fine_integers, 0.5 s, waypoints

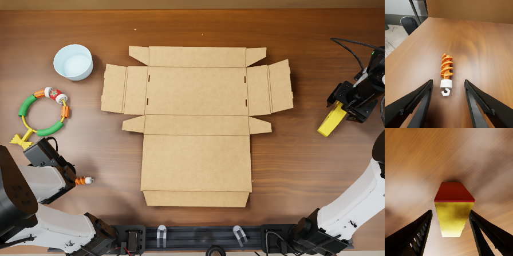R 359 -423 31, -1 -1 -100, -64 -77 1, 65. L 132 503 14, -17 82 -54, 98 20 0, 57. Camera 65 30 788, 30 0 -95, -1 -100 0
35875,-42270,3056,29484,-10605,-109,6473,13177,50327,1427,-14262,-17455,-7729,5705

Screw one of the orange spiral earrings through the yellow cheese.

35782,-42380,2973,29466,-10767,-96,6081,13184,50336,1355,-14310,-17465,-7710,5238
